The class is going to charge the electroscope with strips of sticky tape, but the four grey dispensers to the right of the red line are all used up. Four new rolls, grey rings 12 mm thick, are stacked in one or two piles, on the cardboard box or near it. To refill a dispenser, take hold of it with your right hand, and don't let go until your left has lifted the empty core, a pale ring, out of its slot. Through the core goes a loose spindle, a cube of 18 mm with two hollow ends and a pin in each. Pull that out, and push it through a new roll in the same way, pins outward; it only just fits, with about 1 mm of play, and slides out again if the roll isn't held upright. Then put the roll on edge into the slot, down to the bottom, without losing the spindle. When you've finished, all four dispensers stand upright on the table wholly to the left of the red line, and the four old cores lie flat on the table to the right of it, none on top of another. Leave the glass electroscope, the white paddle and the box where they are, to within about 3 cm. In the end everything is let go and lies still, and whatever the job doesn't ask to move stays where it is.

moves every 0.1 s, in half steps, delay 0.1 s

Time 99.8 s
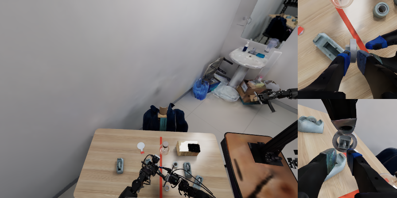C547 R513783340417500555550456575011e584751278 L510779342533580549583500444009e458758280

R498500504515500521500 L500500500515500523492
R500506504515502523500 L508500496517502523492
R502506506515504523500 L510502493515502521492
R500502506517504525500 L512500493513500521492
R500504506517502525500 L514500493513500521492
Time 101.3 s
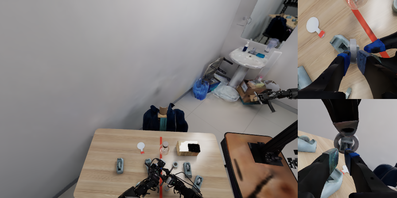C547 R512784341421469552561457567008e567757283 L510779341512576564579532447009e460758283

R502500500
R504500498
R502500498493500490500 L498500500493500490492
R502498498485500481500 L496498502485500481492
R502494494483500477500 L490496507485498479492
R499492490485498477500 L490496507487498479492
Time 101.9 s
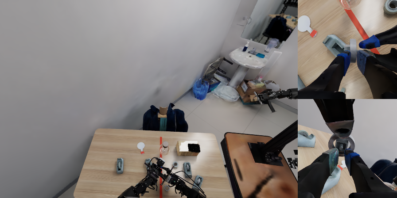C547 R513784342420479556559456568008e574756281 L511779341520579558581520445009e459758283

R499494488483496477509 L488498507485498477492
R499494488483496477509 L486500507485498477492
R499496488489496487520 L488500505491498488492
R499498490498496496516 L490502503
R500504492498498498509 L496502500e486492507
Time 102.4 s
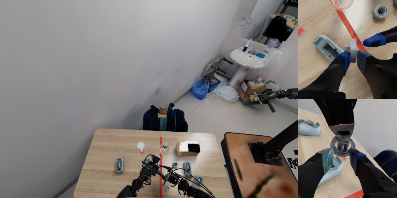C547 R513782341417497556551455573026e584751278 L510778342533580550583501444009e456757282

R498504494 L496500500e486492507
R498504494 L494498504
R498504494 L496498504
R498504494
R498504496
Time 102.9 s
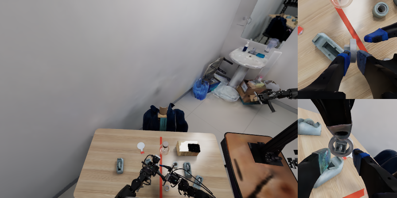C547 R513782341417498556551455573030e585751278 L510779341533581549583500444009e455757282

R498504496
hold
hold
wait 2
R500502500504500506485 L500500500504500506492
R500502500509500512485 L502500500509500512492
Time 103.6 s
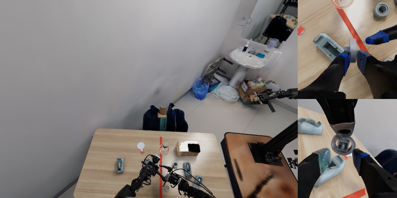C547 R513783340417498556551455574028e584751278 L509779342532580550583502444009e455756283

R500504502511500515482 L506500496511502515492
R498502504511502517489 L508498494511502515492
R500504508513502519495 L512498493511502515492
R498504508515502521500 L512498493513502517492e507498516
R498506508515504519500 L514498493513504517492e507498516
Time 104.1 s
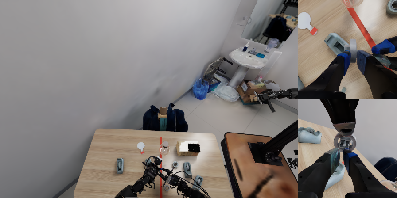C547 R513784339417481553555456571004e577755279 L508780342519579559582520446009e456757284

R499502510515504519500 L512498495513504519492
R499500510509502512500 L508498498507502512492
R501500510 L510500495
R502494506 L504500498
R504496506 L504500498
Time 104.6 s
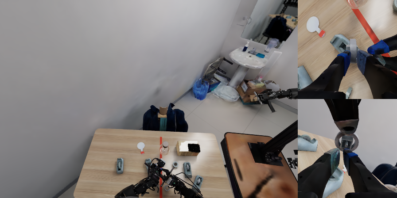C547 R512785340420469552560457567004e567757283 L509779342512576564578532447009e457756286

R502496504 L506500498
R502496504 L504500498
R502496504
hold
hold
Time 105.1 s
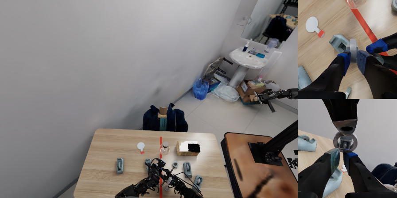C547 R513785340420469552561457567004e567757283 L510779341512576564578532447009e458757286

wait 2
R500500500502502502500 L500500500502500502492
R500502500502502506500 L502500500504500504492
hold
R498502502502500502500 L502502498502500502492
R502498498496500492500 L498502500496498494492
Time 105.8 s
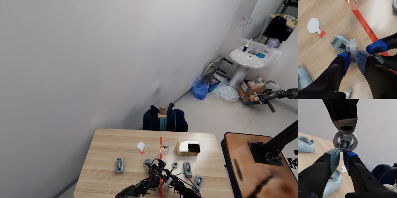C547 R513785340422466552562458566004e566757283 L510779341511575565578535447009e458757286

R504498498489500485500 L498502500489500485492
R511494487487498481500 L492496506487498479492
R513502483485498477500 L486498507485498479492
R507496486485496477513 L486500507485498477492
R503494488483496475513 L486500507485498477492
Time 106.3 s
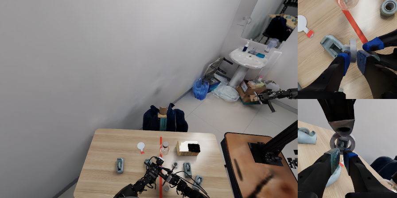C547 R514784341419483556557456569007e577755279 L511779341524579556581515444009e456756285

R500494492489498485522 L486502505491496488492
R498496492498498496516 L486504505
R498504494498498500509 L494504500
R496504496 L494502500e490494503
R496504496 L494502500e490494503
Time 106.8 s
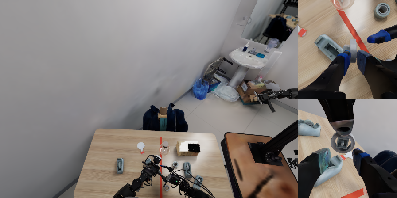C547 R515782340417494556552455572031e584751278 L510779342531580552583504444009e454755284

R498504496 L494502500
R500504498
hold
hold
hold
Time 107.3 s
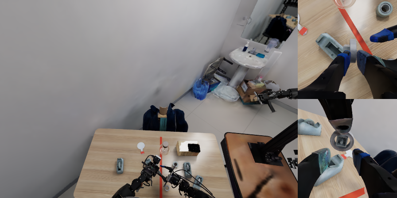C547 R515783340417495556552455573031e584751277 L510779342530580552583505444009e453755284

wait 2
R508500494
R517500489
R533500480 L500502502
R549498477 L500504504
R555498483494502500500 L502508506500494500492
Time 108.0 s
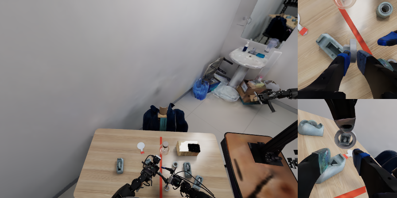C547 R518783337416494555551456574031e586750276 L510779342530580552583505445009e453755285

R556496493492502500500 L502510508500490502492
R552494497492500500500 L505516512498488502492e509500514
R550492499492500500500 L507518514498488500492e513502513
R548492501492502500500 L505520520500484502492
R548492501492502500500 L507522522500480502492
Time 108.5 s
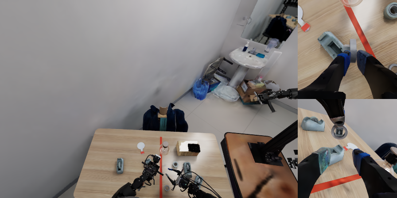C547 R530783335416498555552462577031e593745273 L509783345522581554588507453009e455755286

R536494500 L509526522498480502492
R526494501498500500500 L509526522498480502492
R514496501 L509526524496480500492
R508498504 L511526521496480500492e552516497
R506498504 L509524524496478500492e558516495
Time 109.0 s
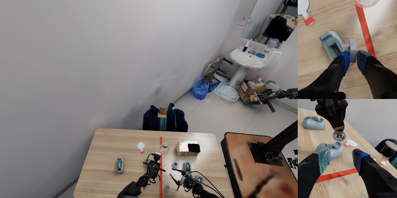C547 R536782334416499555551466579031e595742272 L509789350510582556595509470009e462757288

R504498504 L511528517492478498492
R504498504 L511532515490480499492
R504498504 L507526520492480500492
R502498504 L505520526494478500492
L507520526494480500492e553498509
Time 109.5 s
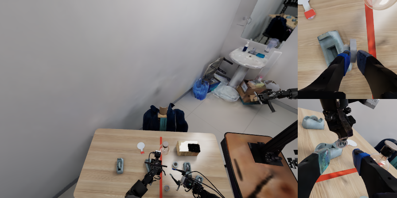C547 R536782334416499555552465578031e595742272 L510796355499585552599509487009e473759290

L507522522492482498492e550498507
L511526515492482496492
L507528514492484498492
L505528512492486498492
L504528508492488498492
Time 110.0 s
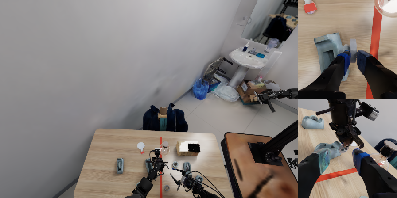C547 R536782334416499555552465578031e595742272 L510803360491588546599510501009e482758293

L504526504492492498492
L504518502494494498492
L502514502
L504514500498498496492
L504516498496496496492
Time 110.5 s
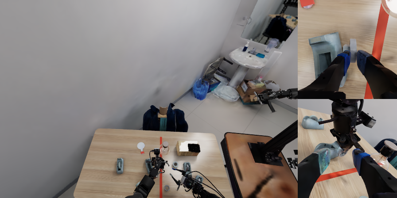C547 R536782334416499555552465578031e595742272 L510808361488590542599510506009e485756295

L504510498
L506510500
L504512500496498498492
L504512498
L506506500
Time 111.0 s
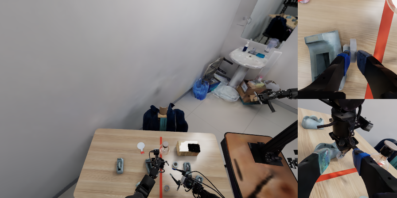C547 R536782334416499555552465578031e595742272 L510811361488591540599510509009e486756295

L506500500
L506500498
L506500498
L504502498
L504502498
hold
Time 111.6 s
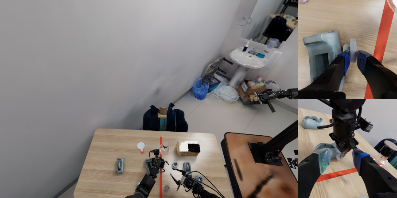C547 R536782334416499555552465578031e595742272 L510811361488591539599509509009e487756296

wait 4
L498498500
L496498498
L492498498500498498492
L488500497
L484502497500496498492
L484502495
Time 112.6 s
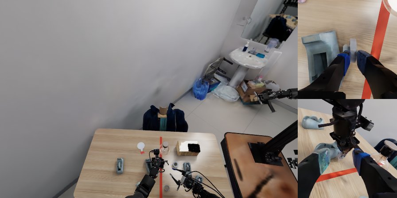C547 R536782334416499555552465578031e595742272 L510810361490591540599507509009e486756295

L484502495
L484502495500498500492
L484502495
L484504495498498498492
L486504495498496498492
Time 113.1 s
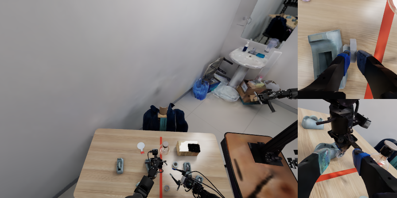C547 R536782334416499555552465578031e595742272 L508810360491591540599505510009e485757294

L486502497
L490502497
L490502499
L490502499
L492502498
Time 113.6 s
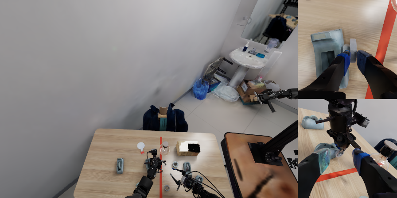C547 R536782334416499555552465578031e595742272 L507810360492591540599504511009e484757293

L494502498
L496502498
L496502498
hold
hold
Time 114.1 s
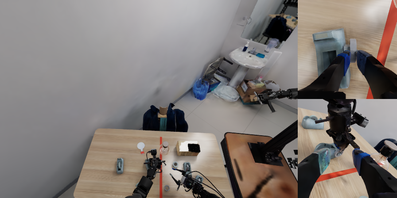C547 R536782334416499555552465578031e595742272 L506810360491592539599505512009e483758293

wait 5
L496500500
L494500498
L494500498
L494500498
L496500498
hold
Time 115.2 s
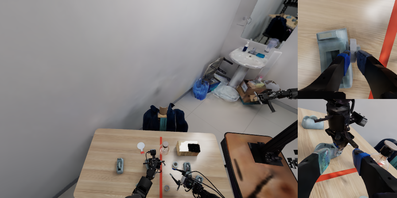C547 R536782334416499555552465578031e595742272 L505810360491592539599505512009e482758293

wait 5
L500498500
L500496500502500498492
L502494500504502498492
L502490500504504500492
L504486502504506500492
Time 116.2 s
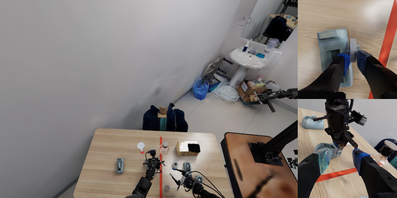C547 R536782334416499555552465578031e595742272 L505809359492591540599503512009e482758292

L506482502506508498492
L508480500506510498492
L510478495506512500492
L510476493508514500492
L510474491510516499492
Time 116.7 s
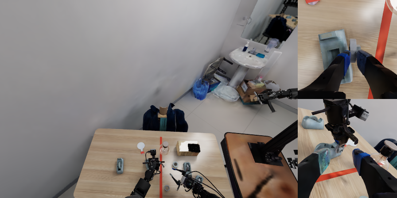C547 R536782334416499555552465578031e595742272 L506805359497590544600501505009e479759290

L507474488508518500492
L507472484508520500492
L505470482510520499492
R494500500 L507472480510522499492
R488500501 L507472478508522500492
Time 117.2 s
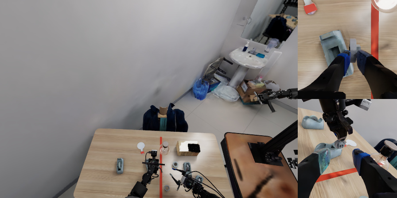C547 R536782334416499555552465578031e595743272 L507798356504586551600501490009e473760286

R472500502498500502500 L507472476508522500492
R460498502 L507470478508522500492
R450496503498500504500 L509470475506524500492
R448496503 L507468478506524498492
R448496503 L507466478506524498492
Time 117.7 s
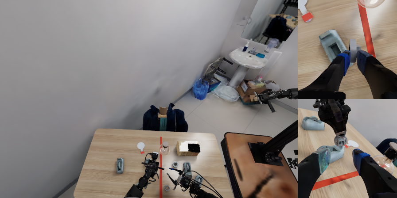C547 R530782335417500556553467578031e593744272 L508791351515583554596501472009e467760282

R448496505498500504500 L505466476506524500492
R454496507 L507466478504524500492
R462494508 L505468480502520500492
R476494507 L503476490502512498492
R480496507 L504478494504510498492
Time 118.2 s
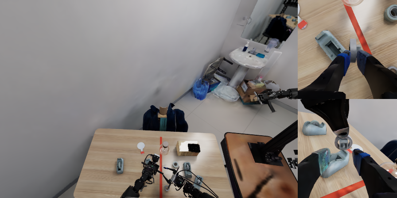C547 R521782337417500556554470579031e590748274 L509784345526582552589501454009e461759281

R482498507 L504480492504512500492
R482498509 L504482492502512500492
R490500507 L502490496
R490500507 L502490498502504498492
R488502507 L504488498502506498492e482490509
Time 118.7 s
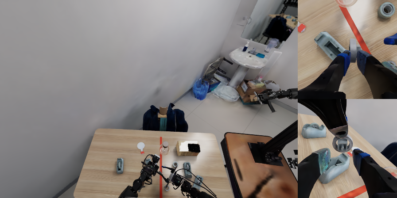C547 R517781338417499556554470579031e588749275 L509781343530581551585501448009e458758281

R484500509 L504486498504506500492e479488513
R486500507 L502486500504506500492
R488500507 L504486500504506498492
R494500502 L504490502
R496500500 L504494502
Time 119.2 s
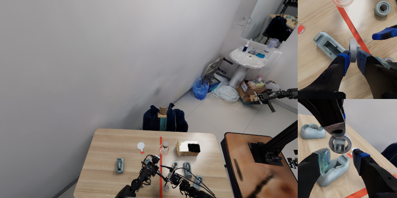C547 R515781340417499556554470579031e586750277 L509779341532581549583501444009e455757282

L504494502
L504496502
L504496502
L502496502
L502496502
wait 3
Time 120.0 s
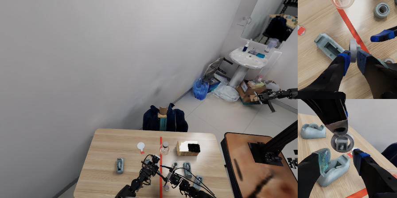C547 R515782340417499556554469579031e586750277 L509779342533580550583501444009e455757282

hold
R494502504498500500500
R488504507496502500500
R490504507
R492502506
R492502508
R492502506498502500500
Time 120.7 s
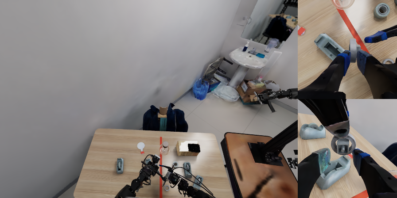C547 R513782341417500556554470579031e585751278 L509778342533580550583501444009e455757282

R492502504
R494502504
R496500504498500500477
R500500502498500500477
R500500502500500500487
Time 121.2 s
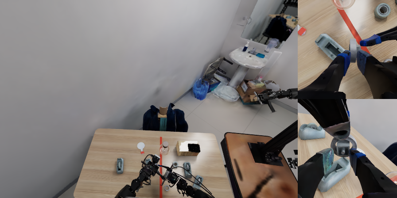C547 R511782342418501557554470579019e583752278 L509778342532580550583502444009e455757282

R502502500500500500492
R500500500500500502492
R500500500500500500492
hold
hold
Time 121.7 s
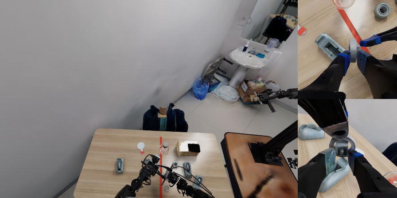C547 R511782342418500557555471578016e584751278 L509778342532580550583502444009e455757282

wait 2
R506502498
R510500493
R517498489
R525496485502500502490
R549490489512506499490
R568482494522510497490 Le489490511
R552488499516508497490 Le487490513
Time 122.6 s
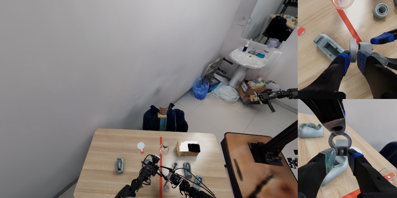C547 R518781340419498559556467576016e587750276 L510778342533580550583500444009e455756282

R552488499516508497490 L494506500496500500492
R562480501524510497490 L496508496492498496492
R564482501524510495490 L494510496490498495492
R568486502522512493490 L491516490483496491492
R572482500526512495490 L487524487477496487492
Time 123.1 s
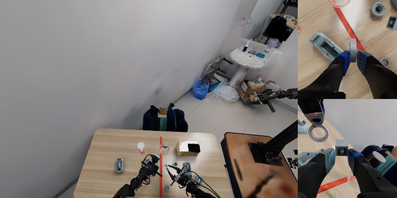C547 R531777341424490564561453564016e592746272 L510779341536581546583495444009e453755283

R566486500522510495490 L487524487477496489492e478488499
R552490501516508495490 L485528485475494487492e478488499
R544488500516508495490 L483530483471494484492
R530492500510506497490 L481532483467494482492
R514498499 L481536481465494482492
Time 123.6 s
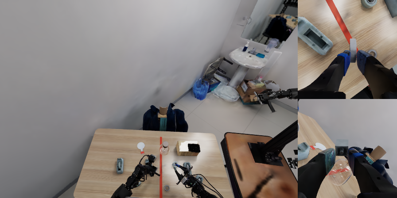C547 R544774341428483568563441551016e594744270 L508784337548583529581471449009e451754281

R504498498 L498542468469494484492
R502498498 L512548455471494486492
R502498498 L529550442475496485492
L539546442479496489492e509508473
L543544438481498489492e511508475
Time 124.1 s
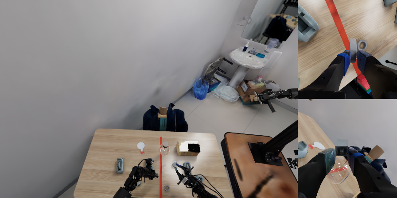C547 R545774341429482568563441551016e594744270 L510793329558581513578451460009e451756277

L545544435479500491492
L543544438479498491492
L545542437481498491492
L543544438481498491492
L543544436481500491492
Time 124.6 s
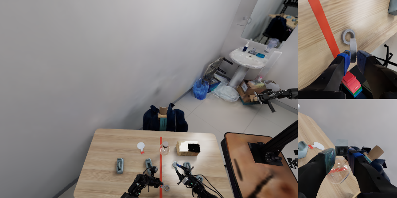C547 R545774341429482568563441550016e594744270 L520803316564577504573440468009e455758271

L543544438481498491492
L539546442483498491492
L537548446486500493492
L522542465490500497492
L509532481494500498492
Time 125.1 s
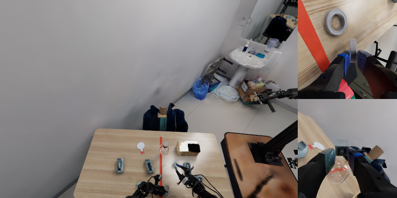C547 R545774341429482568563441550017e594744270 L529813304570572496569432476009e461760266

L500520494
L500514496
L502506498498500502519
L502504498498500502519
L500504500498500502515
